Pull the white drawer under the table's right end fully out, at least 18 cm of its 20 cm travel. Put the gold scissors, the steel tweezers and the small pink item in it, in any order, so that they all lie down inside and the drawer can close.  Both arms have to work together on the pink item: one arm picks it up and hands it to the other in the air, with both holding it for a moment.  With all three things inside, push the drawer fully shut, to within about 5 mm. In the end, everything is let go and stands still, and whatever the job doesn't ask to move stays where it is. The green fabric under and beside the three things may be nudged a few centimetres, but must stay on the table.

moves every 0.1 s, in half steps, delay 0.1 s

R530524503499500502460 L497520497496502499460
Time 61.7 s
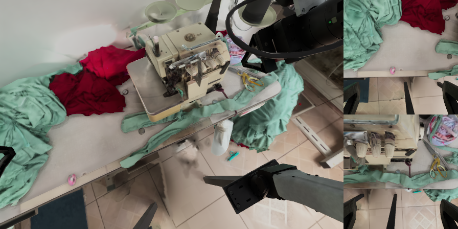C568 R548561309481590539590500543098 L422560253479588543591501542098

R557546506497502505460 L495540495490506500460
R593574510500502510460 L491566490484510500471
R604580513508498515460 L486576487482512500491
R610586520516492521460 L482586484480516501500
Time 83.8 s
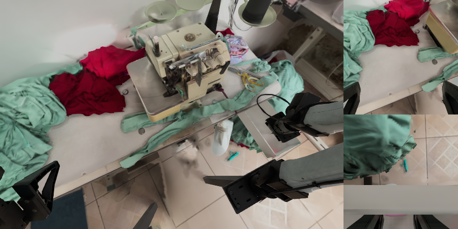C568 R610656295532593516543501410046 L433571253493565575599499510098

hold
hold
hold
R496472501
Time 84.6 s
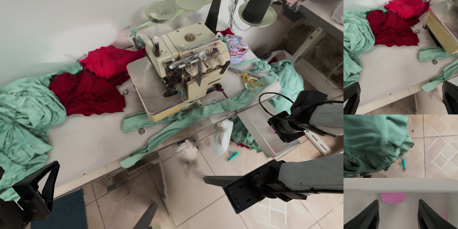C568 R610645295533593517543501410047 L433571253493565575599499510098

R483402521495464505494
R473408548488422509488
R465408573486386512488
R458414597486356512490
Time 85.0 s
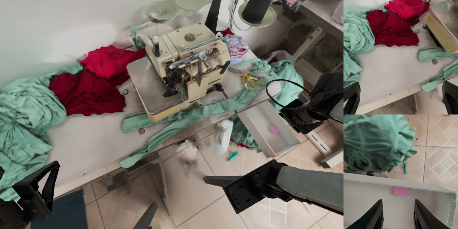C568 R610629302528594522565499424032 L433571253493565575599499510098

R453424607486336512500
R445452602483334513500
R439468596483338515500
R432478598485338514500
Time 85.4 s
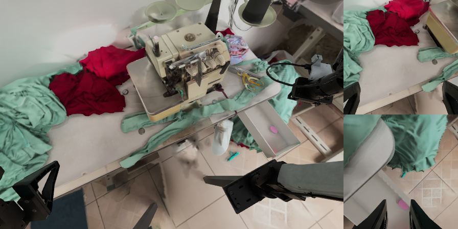C568 R609619320507596526599496488028 L433571253493565575599499510098

R428480600489336513500
R430482598497342513500
R432482589501350514500
R437484563504378516500
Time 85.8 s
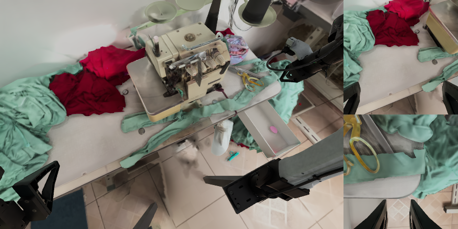C568 R604617340489598519580497560028 L433571253493565575599499510098

R442486541504404516500
R449490511500438516500
R458492498500464515500
R464494495500480515500
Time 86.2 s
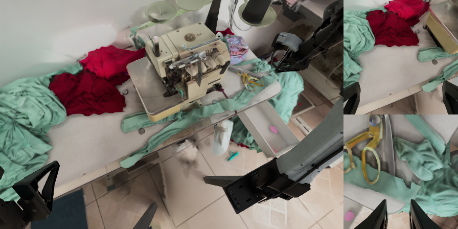C568 R601617346482597514552498585028 L433571253493565575599499510098

R468494498500490515500
R469494500500494515500
R471494501501496512500
R476494504500496510500
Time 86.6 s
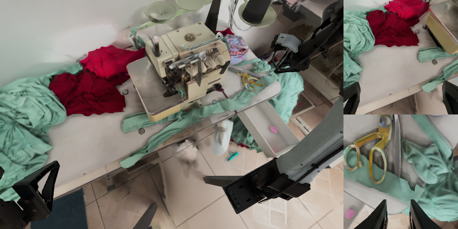C568 R599616345479597512549500587028 L433571253493565575599499510098

R483496504502498508500
R490498502
hold
hold
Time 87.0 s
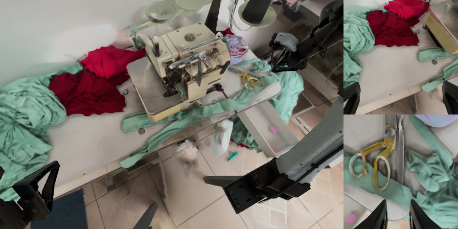C568 R597616345475596513548501588028 L433571253493565575599499510098

hold
hold
hold
hold
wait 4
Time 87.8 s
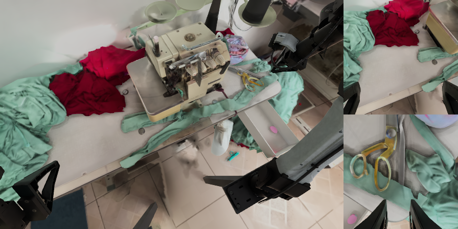C568 R596616345475596512548501588028 L433571253493565575599499510098

R504498501
R504498501
R500510502
R497524505
R493540506
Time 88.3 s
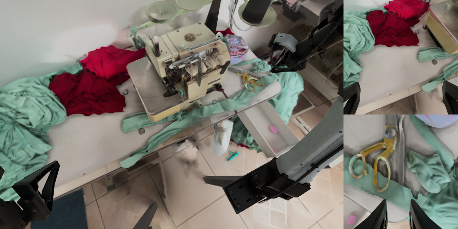C568 R596618345475596513548501588028 L433571253493565575599499510098

R490550511500498498500
R489556513
R487560516
R491558513
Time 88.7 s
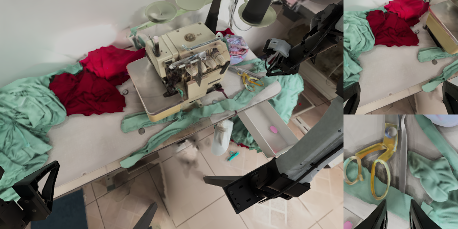C568 R594624346475596512547501588028 L433571253493565575599499510098

R493552512
R495544512
R494540510
R494536510
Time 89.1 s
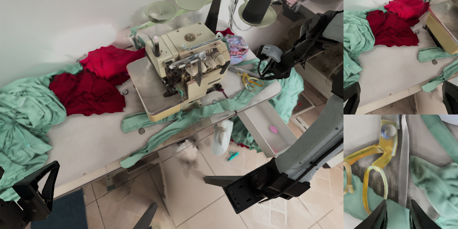C568 R593630347475596513547500589028 L433571253493565575599499510098

R494534508
R495532505
R494532501
R496526499
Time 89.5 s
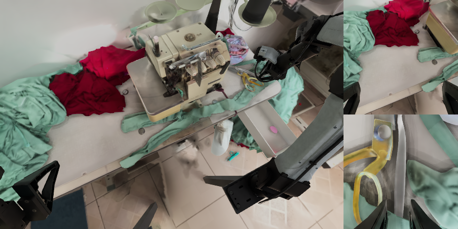C568 R593633348475596514547499588028 L433571253493565576599499510098

R497522497
R497518497
R497518497
R497518497
R497518497
R497516497
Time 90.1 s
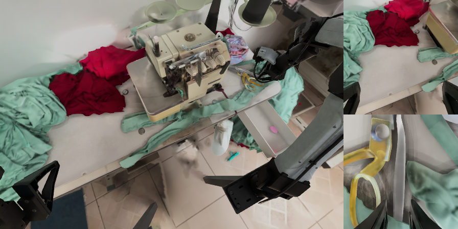C568 R593634348475596514547499588028 L433571253493565576599499510098

R497516497
R497514497
R499514494
R500512494
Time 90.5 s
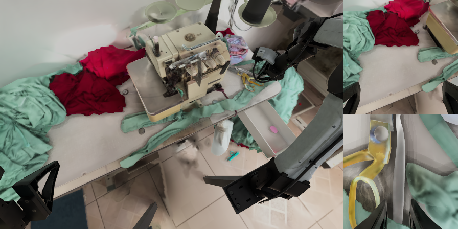C568 R592634349475596514547499588028 L433571253493565576599499510098

R502510491
R504508491
R504508491
R504508491
R504508491
R504508491
R504508491
R504508491
R504508491496500501472
R504510491496500501472
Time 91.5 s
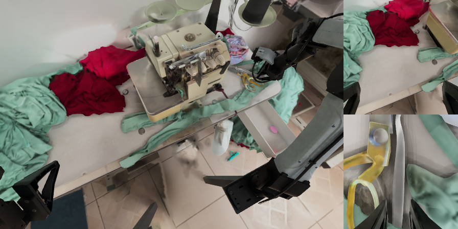C568 R591635348475596513547500588011 L433571253493565576599499510098

R507508494498500499490
R508508498498500499490
R508508498498500499490
R502502500504500509490
R497494503511500518491
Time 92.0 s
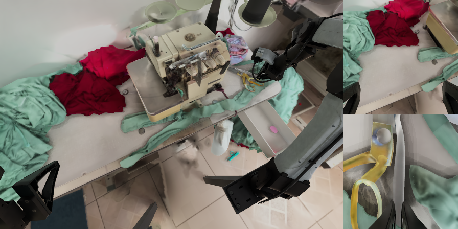C568 R591635348475596513547501588011 L433571253493565576599499510098

R484484508517500533491
R470472514524500546491
R466452519526498547491
R460432520530496546491
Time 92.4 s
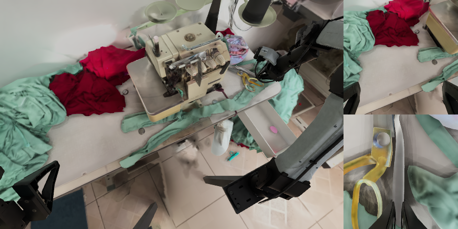C568 R591633349463591519549502587011 L433571253493565576599499510098

R481408507522504530491
R506384490513514517491
R510394442501526504490
R512400400497536495490
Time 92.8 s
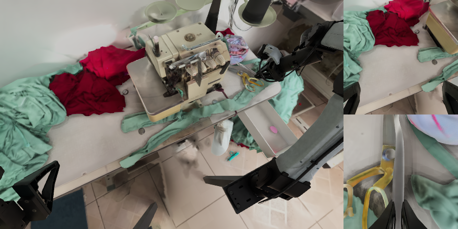C568 R589629346455587521552507585011 L433571253493565576599499510098

R502420351495544487491
R501442333497548478490
R516462343503548472490
R534474364510546467490
